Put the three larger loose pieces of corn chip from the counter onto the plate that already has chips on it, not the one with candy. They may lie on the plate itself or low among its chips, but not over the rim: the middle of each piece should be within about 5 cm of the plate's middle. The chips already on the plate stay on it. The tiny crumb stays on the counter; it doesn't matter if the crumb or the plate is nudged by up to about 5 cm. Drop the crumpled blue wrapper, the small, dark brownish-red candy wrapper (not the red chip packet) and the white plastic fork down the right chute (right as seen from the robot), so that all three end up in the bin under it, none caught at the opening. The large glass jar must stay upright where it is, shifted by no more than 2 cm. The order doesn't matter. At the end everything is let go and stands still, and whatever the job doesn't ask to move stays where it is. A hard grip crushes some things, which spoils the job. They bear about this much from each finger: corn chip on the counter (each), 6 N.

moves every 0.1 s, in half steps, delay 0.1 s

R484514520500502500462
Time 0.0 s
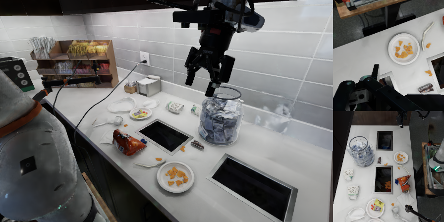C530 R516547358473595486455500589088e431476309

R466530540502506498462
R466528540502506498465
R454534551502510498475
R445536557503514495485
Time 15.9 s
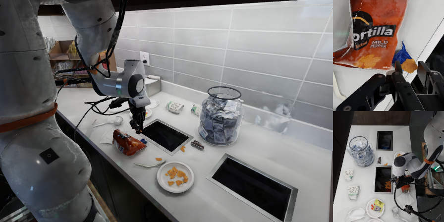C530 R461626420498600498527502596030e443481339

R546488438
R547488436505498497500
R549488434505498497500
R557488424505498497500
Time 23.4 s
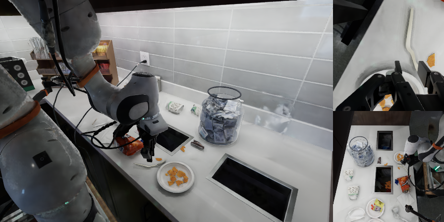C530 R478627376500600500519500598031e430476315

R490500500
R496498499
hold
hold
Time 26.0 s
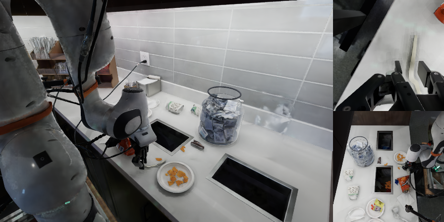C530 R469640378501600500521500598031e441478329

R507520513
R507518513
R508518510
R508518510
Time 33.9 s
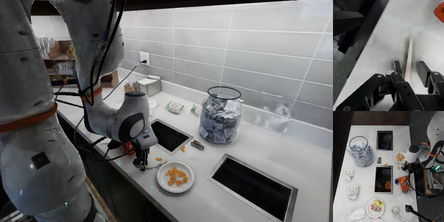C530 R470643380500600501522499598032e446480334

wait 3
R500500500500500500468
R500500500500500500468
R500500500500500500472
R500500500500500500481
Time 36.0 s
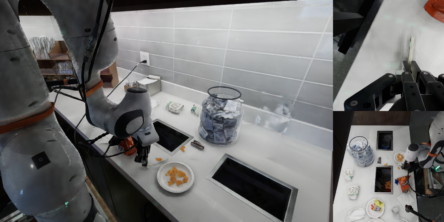C530 R471640381500600501524499597008e442478331

R490480492
R490484492
R490484490
R492484492
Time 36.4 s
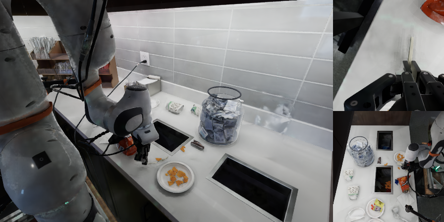C530 R471638381500600501523499597008e440478329

R496486493
R499490496
R502496498
hold
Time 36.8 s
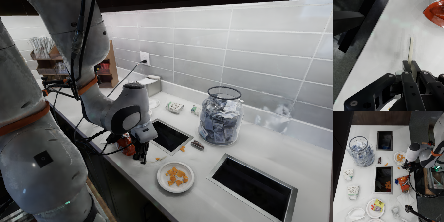C530 R470636380501600501522499598008e437477326

R502504500
R502506502
R502506502
R500506502
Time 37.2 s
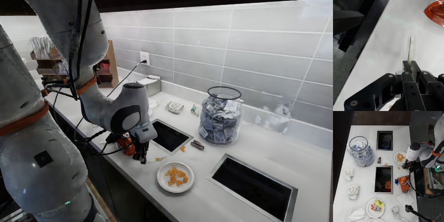C530 R470636380501600501522499597008e436477326

R500506502
R500506502
R501504504
R501504504
R501502506
R501502506
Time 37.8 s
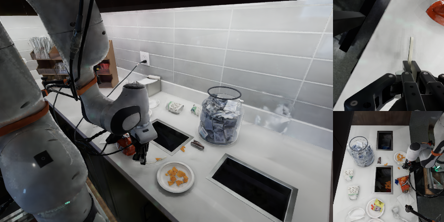C530 R470637379500600501522499597008e437477326

R503500505
R503500505
R503500503
hold
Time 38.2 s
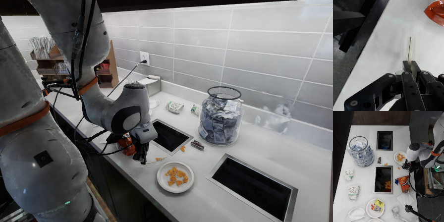C530 R470637380500600501522499597008e437477326

hold
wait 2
R511468495500502500492
R523438493500506500492
R546424488500508500492
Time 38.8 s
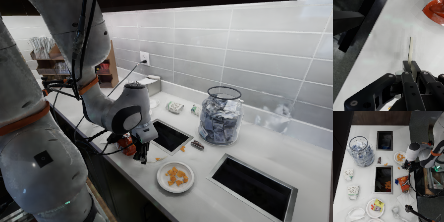C530 R471636380500600501523499597008e437477326

R566420483500508498492
R578424474500510498492
R558446475500506500492
R563462471498506500492
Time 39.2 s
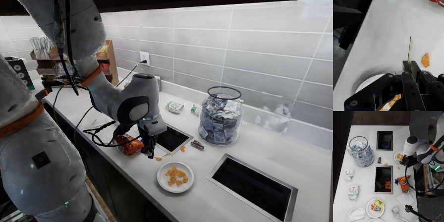C530 R480627379500600502527498596008e432476318

R569474470496506499492
R583480467496506499492
R568484472496506501492
R570492474495506503492
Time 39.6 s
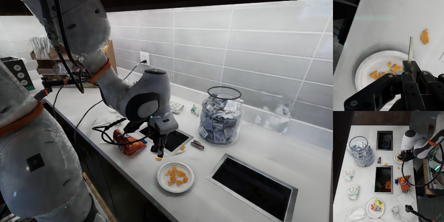C530 R490623376501600503530497595008e432476316

R574498475495506503492
R586500474495506503492
R569502478495504503492
R573504477493504504492
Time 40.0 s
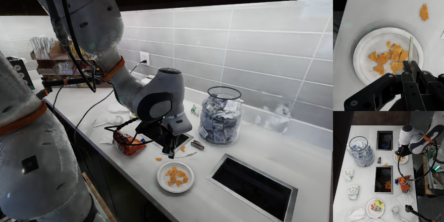C530 R501622373502600503534496594008e436476318

R577504477493506504492
R586502474495506503492
R569502478495504503492
R573502477495504503492
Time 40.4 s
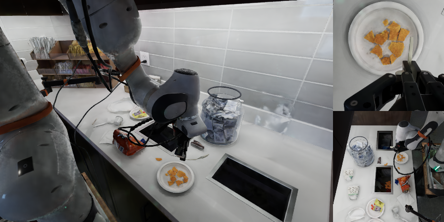C530 R513622371502600503537497593008e442477321

R575502477495506503492
R586502474495506503492
R567502479495504503492
R571504478495504503492
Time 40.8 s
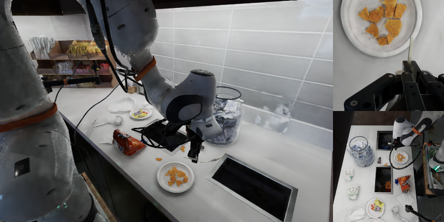C530 R524622368502600503541497591008e448478323

R575504479495506505492
R587502476495506505492
R569502480495504505492
R572502482495504505492
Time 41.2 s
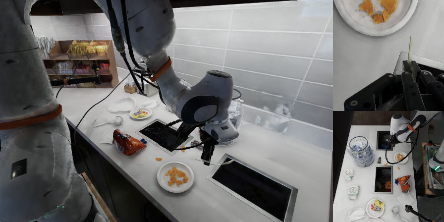C530 R535622365502600502544497590008e455480325

R574504483495506505492
R586504481497506505492
R568504485497506505492
R570508482497506505492
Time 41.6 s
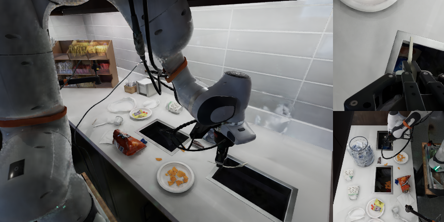C530 R547622362502600501546498589008e461482327

R573514486497506505492
R582516484499508504492
R565514489499506506492
R563524490499506506492
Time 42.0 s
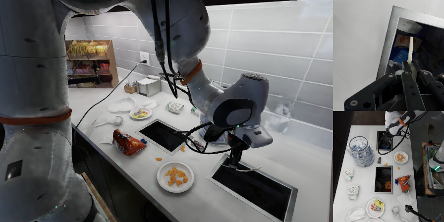C530 R558624359503600500549499587008e468485329

R556530494501506506492
R552534496501506506492
R546534496501506506492
R533524499501506506492
